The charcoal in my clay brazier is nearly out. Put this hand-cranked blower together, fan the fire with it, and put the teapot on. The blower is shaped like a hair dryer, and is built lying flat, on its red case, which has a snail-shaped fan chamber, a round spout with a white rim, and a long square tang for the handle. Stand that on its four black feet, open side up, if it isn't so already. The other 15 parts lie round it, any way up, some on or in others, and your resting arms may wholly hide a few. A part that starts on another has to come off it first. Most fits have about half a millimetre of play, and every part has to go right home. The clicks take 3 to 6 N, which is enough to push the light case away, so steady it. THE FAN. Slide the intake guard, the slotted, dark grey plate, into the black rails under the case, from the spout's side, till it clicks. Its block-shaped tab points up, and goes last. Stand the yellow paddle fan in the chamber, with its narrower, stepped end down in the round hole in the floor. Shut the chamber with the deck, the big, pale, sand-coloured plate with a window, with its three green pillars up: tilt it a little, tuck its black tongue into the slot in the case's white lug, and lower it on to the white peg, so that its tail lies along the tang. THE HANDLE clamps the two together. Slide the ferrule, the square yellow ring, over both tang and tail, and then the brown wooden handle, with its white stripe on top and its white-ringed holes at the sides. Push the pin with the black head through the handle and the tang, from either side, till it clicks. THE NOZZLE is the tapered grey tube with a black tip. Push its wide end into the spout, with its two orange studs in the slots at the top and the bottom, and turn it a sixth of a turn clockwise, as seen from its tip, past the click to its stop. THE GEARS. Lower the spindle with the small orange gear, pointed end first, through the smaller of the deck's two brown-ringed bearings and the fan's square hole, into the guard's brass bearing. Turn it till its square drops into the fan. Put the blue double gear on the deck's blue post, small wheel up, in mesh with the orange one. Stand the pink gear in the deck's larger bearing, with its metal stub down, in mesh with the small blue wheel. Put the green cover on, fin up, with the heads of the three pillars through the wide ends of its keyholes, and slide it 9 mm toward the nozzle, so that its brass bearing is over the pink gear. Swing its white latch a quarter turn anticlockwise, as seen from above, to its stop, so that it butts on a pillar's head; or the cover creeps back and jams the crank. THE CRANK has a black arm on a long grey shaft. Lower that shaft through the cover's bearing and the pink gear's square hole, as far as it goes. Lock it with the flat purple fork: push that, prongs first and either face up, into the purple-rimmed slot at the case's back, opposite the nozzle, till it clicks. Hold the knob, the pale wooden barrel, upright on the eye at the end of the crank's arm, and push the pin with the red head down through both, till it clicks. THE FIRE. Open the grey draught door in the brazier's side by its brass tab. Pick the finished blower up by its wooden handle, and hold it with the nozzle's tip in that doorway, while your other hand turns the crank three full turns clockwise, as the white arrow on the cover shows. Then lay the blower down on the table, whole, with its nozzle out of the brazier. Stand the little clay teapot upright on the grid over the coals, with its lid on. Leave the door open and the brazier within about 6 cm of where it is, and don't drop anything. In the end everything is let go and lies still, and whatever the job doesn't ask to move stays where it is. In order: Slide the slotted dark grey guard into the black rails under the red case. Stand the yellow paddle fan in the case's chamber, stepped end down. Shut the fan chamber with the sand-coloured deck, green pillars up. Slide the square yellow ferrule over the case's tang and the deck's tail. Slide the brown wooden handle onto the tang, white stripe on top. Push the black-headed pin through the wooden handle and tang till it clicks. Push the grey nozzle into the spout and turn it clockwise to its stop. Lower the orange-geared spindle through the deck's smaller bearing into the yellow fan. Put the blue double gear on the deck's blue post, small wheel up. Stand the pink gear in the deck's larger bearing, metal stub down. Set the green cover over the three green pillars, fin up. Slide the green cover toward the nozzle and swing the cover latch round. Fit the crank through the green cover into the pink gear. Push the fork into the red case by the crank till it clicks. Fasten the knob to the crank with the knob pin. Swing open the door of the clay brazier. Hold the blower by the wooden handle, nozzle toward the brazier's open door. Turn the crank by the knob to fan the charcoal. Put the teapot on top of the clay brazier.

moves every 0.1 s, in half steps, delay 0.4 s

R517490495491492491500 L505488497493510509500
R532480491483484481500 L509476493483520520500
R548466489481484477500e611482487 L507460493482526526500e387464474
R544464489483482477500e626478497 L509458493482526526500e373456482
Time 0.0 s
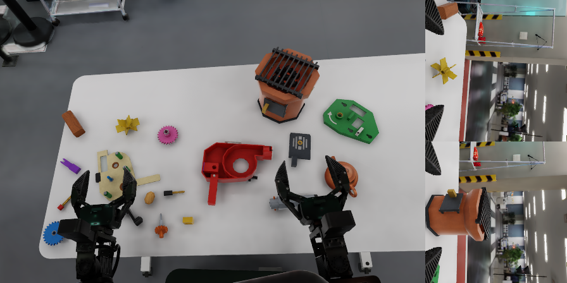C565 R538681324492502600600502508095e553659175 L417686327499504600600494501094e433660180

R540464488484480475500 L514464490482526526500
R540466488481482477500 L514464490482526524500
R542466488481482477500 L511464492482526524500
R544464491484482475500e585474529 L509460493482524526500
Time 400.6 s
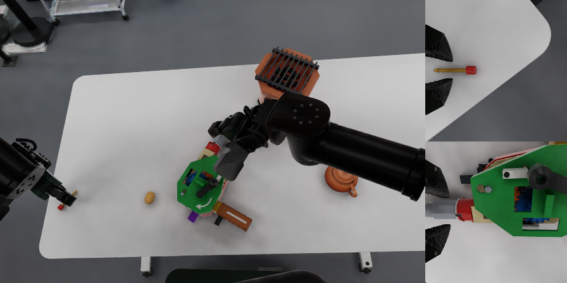C565 R487703343459587528427450547039e578621271 L379716311499600499422500562026e375598251

L502500500500500500495
L500500500500500500495
hold
hold
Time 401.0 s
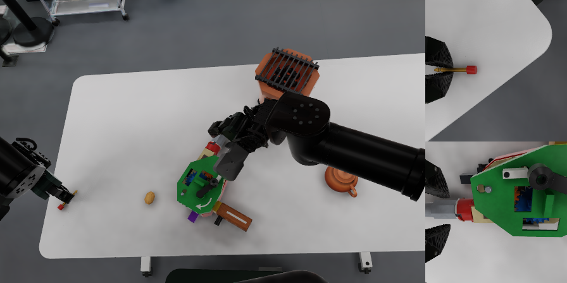C565 R487703343459587528427450547039e578621271 L379716311500600500422500562005e375598252

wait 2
R507478497498504502500 L514476502499498496495
R513456494497506504500 L526450504500496490495
R518458499495512507500 L546442515501492480495
R520474499492520513500 L560450519500488474495
R516490498493518509500 L546468515501490480495
R519500497493516509500 L544470517501490480495
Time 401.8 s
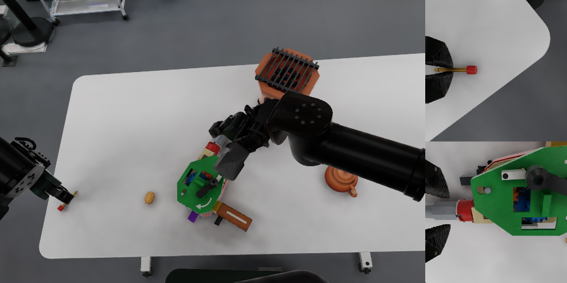C565 R488701342459587528428451549039e579621271 L381714311502600498421502562006e374598251

R521500497490520513500 L556468515500488474495
R522502499492518511500 L546472517501490478495
R520500499492516511500 L546474517501490480495
R520500499490520513500 L558470515498488473495
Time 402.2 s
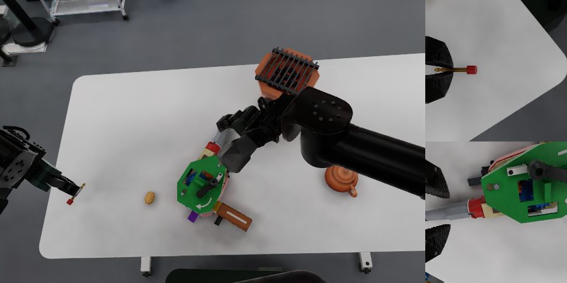C565 R492696342456585529439449560039e585621268 L392705312519598498418517555006e374595250

R522502501493518509500 L547474513499492480495
R520502499493518509500 L546476515501492480495
R522500499490520513500 L561472513500488474495
R522500501492516511500 L547476511499490480495
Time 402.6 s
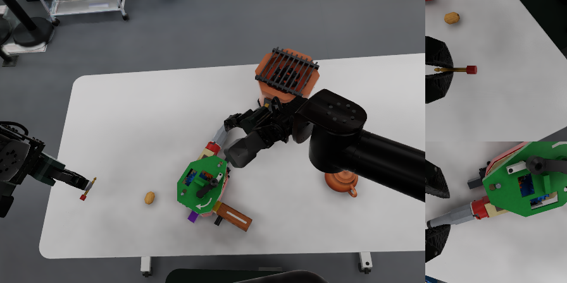C565 R498696342454584529453449572039e589623265 L404699315537593499419532549006e374595250

R510500500497508504500 L545476513499490480495
L558472515498488473495
R496500499 L547478513499492480495
L547478511499492480495
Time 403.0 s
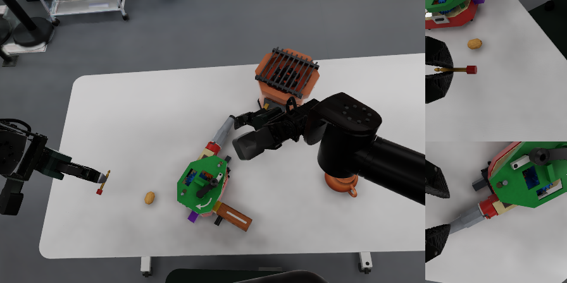C565 R502696342452582530466450580039e592624262 L414695317550587501422544544006e374596250

L561470513498488473495
L547476511499490480495
L545478513499490480495
L558472515500488474495
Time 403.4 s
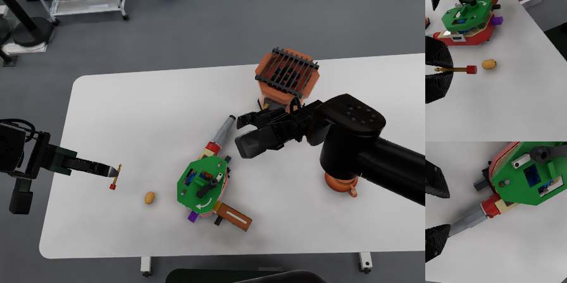C565 R503696342452582531467450580039e593624261 L425690319563577504427557538006e374597250

L545480511499492480495
L547480509499492480495
L561470513498488473495
L549478508499492480495
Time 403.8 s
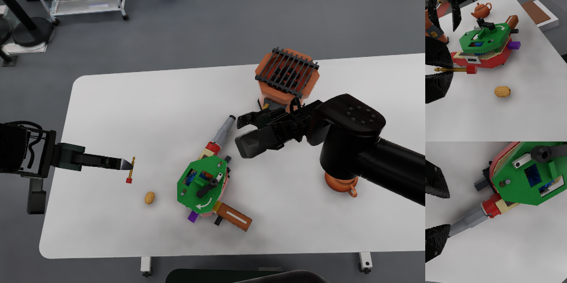C565 R503696342452582531467450580039e593625261 L437684321576565509436570532006e374598250

L549480508499492482495
L561472511498490475495
L551478508499492480495
L552478506499492478495
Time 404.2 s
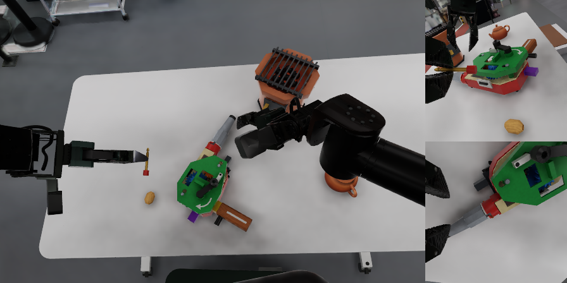C565 R502696342452582531467450580039e593625261 L446680323584553514446580527006e374600250

L561470509498490473495
L550478506497492479495
L552478506497492479495
L561472511498490473495
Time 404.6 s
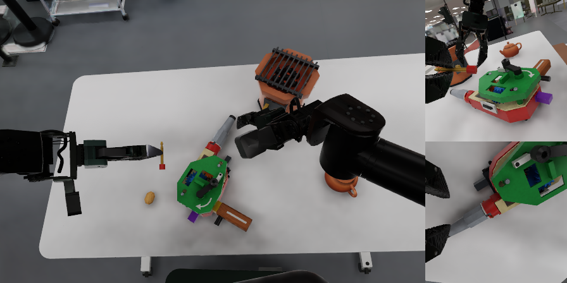C565 R502696342452582531467450580039e593625261 L457675326590539520457587523006e375602251

L554478504499494478495
L552478504499492478495
L559470511498488473495
L554478502497494479495
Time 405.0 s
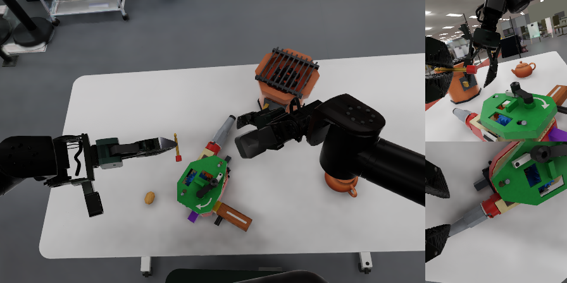C565 R502696342452582531467450580039e593625261 L468669328594523526472594519006e376605251

L552478502497494479495
L551472512499490478495
L554476504499492478495
L530486501498496488495
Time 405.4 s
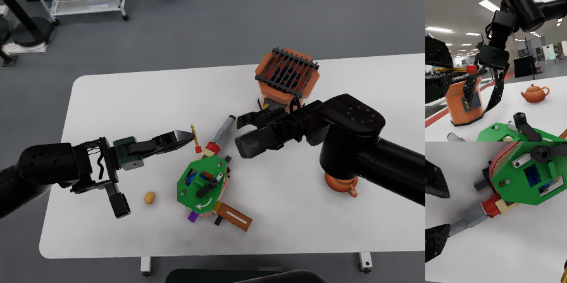C565 R502696342452582531467450580039e593625261 L477665329594510531484597517006e377609253

L524490502498498490495e510504512
L523486506500496490495
L528488502500496490495
L522490501499496492495
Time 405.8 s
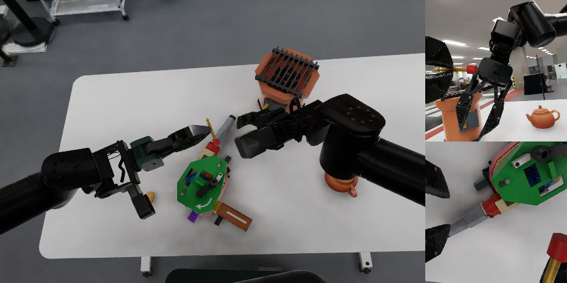C565 R502696342452582531467450580039e593625261 L487661331593497537498599515006e380613255

L518492501499498492495
L516490502499498492495
L516492504499498494495
L514492504499498494495
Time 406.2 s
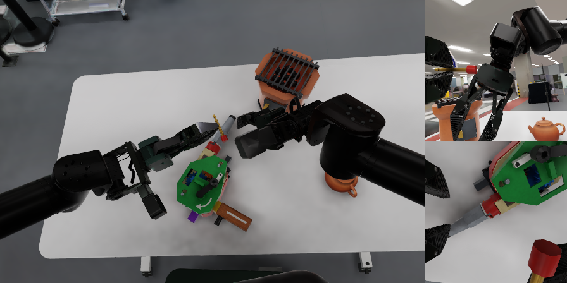C565 R502696342452582531467450580039e593625261 L490659332592491539503599515006e382614257

L514490504501498494495
L510492502
L504494501
L502496500
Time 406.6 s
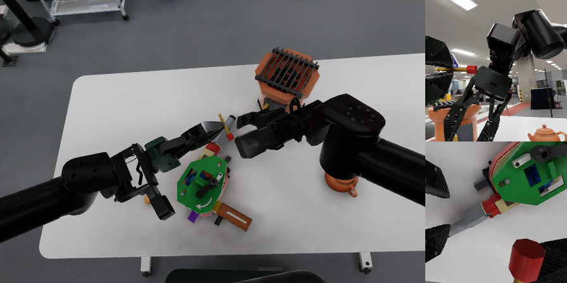C565 R502696342452582531467450580039e593625261 L494658332590487541508599514006e383616258

hold
hold
L500496502
hold
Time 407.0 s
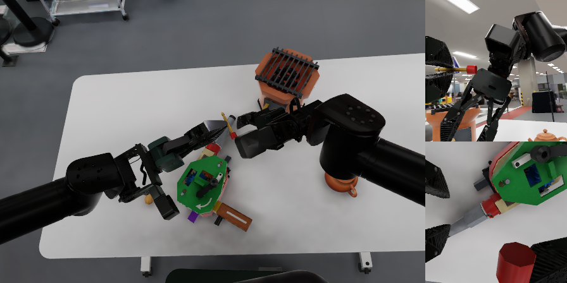C565 R502696342452582531467450580039e594624261 L495657333590485541509598515006e384617258

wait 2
R500472498510492498493
R501442496521484495493
R503420496525478496494
R505416497527476494500
R507416497528478492500
R505416495528478492500
R503414494527476494500
R505414497527476494500
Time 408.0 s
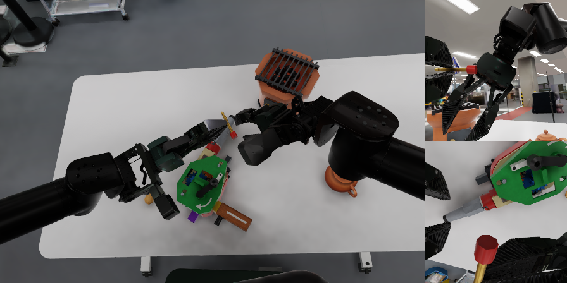C565 R502683342450578537454439565033e598619259 L495657333590485541509598515006e384617258

R507412497529478494500
R507412495530478492500
R510414489530478492500
R510412487529478494500
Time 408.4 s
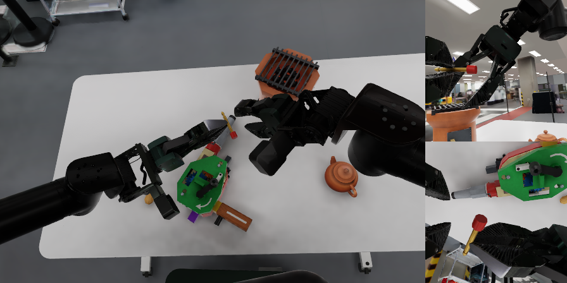C565 R502667340446573543442432544033e604613257 L495657333590485541509598515006e384617258

R514416478529478494500
R515420470529478494500
R521442453527478494500
R527462441527478494500
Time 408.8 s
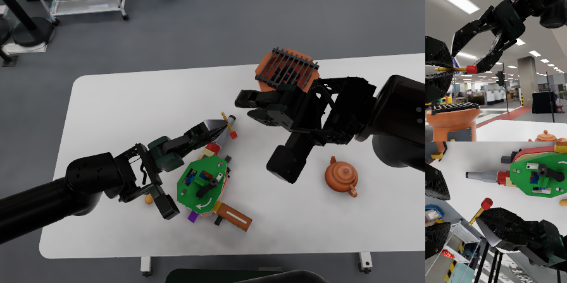C565 R503650338442566548433428519033e610606253 L495657333590485541509598515006e384617258

R521484459517488495500
R519498456515488494500
R521506441521482495500
R521510453515488496500
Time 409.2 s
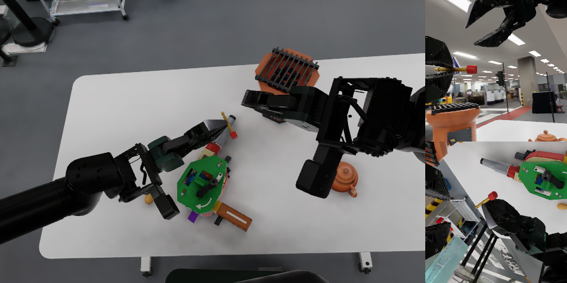C565 R507638329436559550429429493033e616601245 L495657333590485541509598515006e384617258

R514530464513488496500
R509540469517484495500
R513548468513486494500
R507526481506494499500
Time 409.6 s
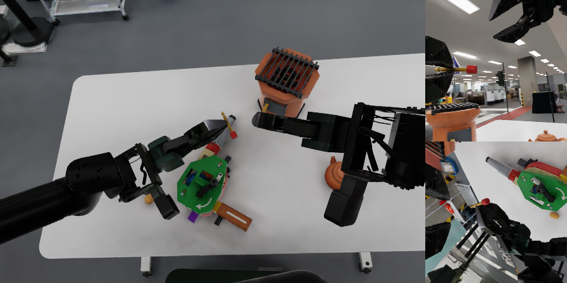C565 R511638320434555551429433478033e621599235 L495657333590485541509598515006e384617258

R497520495502498498500
R489518506504498499500
R487520508
R489518506502498500500
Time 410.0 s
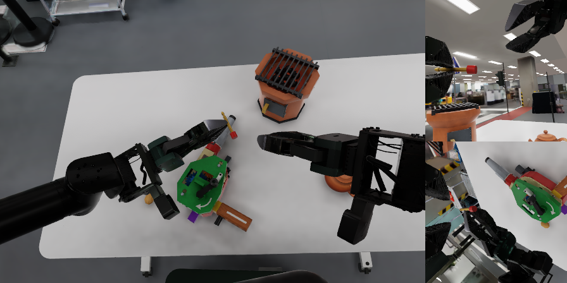C565 R512645315430551550430438465033e623599230 L495657333590485541509598515006e384617258

R491514505
R491514505502498498500
R491512505
R491512505502498500500
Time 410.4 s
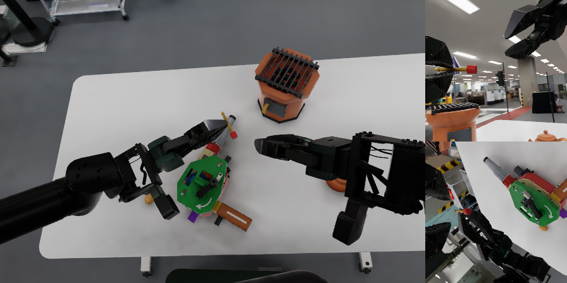C565 R510648316430550551430440462033e622601232 L495657333590485541509598515006e384617258

R493510505
R498506502
hold
hold
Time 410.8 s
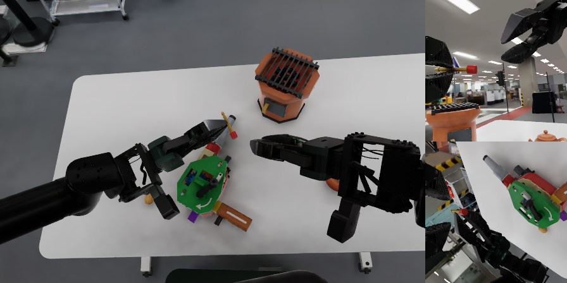C565 R508650317429550550430441460033e621602234 L495657333590485541509598515006e384617258

hold
R484512510499506504500
R471522516499510506500
R468526509495508507500
R476522510497504504500
R482516513
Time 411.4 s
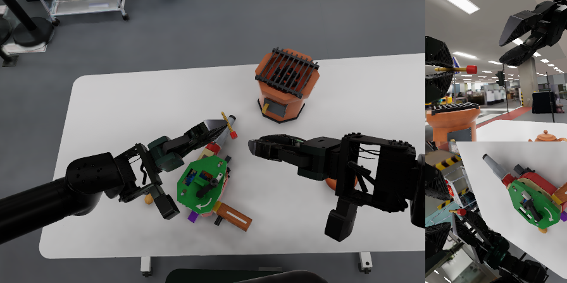C565 R507651319430548552430440461033e620604235 L495657333590485541509598515006e384617258

R484514512
R488510512
R489510508
R493506505
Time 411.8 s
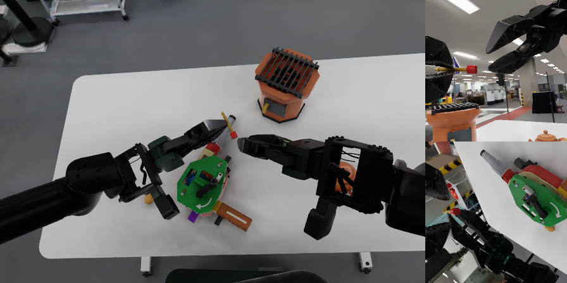C565 R501655321430547554431438464033e618608239 L495657333590485541509598515006e384617258

R493506505
R493506509
R491508509
R495506505
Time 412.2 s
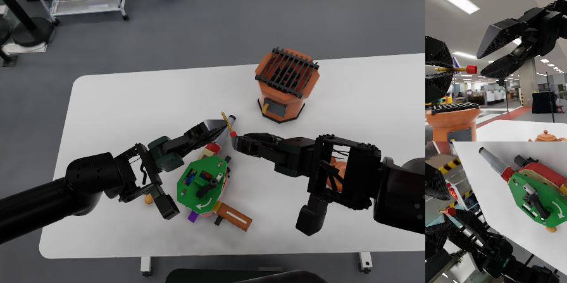C565 R499657323430547554431438464033e616610242 L495657333590485541509598515006e384617258

hold
R500500500498500500467
R500500500498500500467
R500500502500500500475
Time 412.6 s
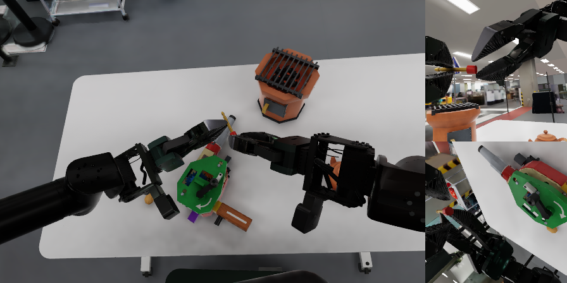C565 R497658324430547554431438464033e615611243 L495657333590485541509598515006e384617258

R500500502500500500488
R500500502500500500488
R502500500500500500488
R502500500
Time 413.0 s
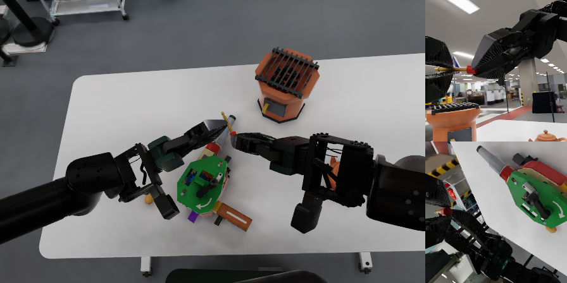C565 R497658324430548553430437464012e615611244 L495657333590485541509598515006e384617258

hold
hold
hold
L502500500500500500514
L502500500500500500513
L500500500500500500511
L500500500500500500505
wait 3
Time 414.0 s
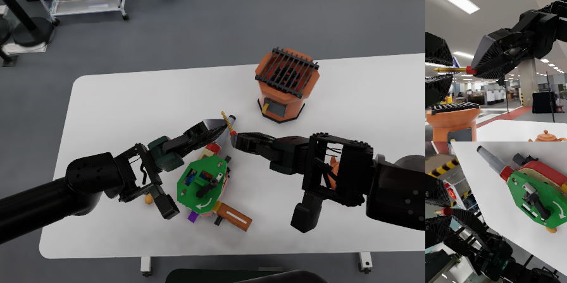C565 R497658324430548553430438464012e615611244 L495657333590485541509598515016e384617258

hold
L489502494
L479504491
L466508485
L463512480
L466514483
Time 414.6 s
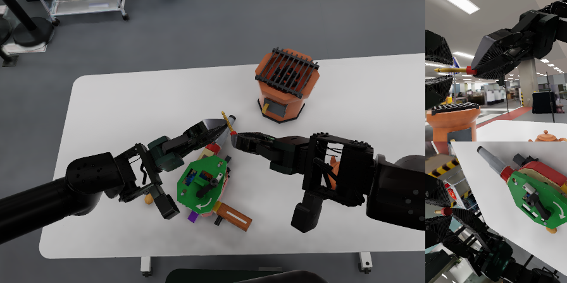C565 R498658324430548553430438464012e615611244 L494657332590485541510598515017e383616258

L474510486
L478508486
L479508489
L483510489
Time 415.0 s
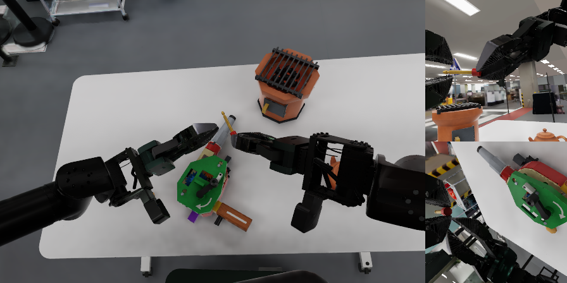C565 R497658324430548553430438464012e615611244 L488657330590485541510598515017e381615255

L485508490
L485510490
L485508492
L489508492
